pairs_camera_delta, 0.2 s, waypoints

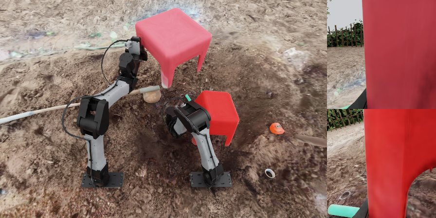R 173 -18 1017, 74 -54 39, 65 73 -21, 14. L -115 -341 858, 20 -94 28, 98 18 -11, 15. Camera 1296, 0 -55 -84

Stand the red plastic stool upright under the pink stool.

R: position x=-1 y=+0 z=+2 rotation rx=-0.1 ry=-0.3 rz=-0.3 grip=-14 | L: position x=+0 y=+0 z=+0 grip=-15
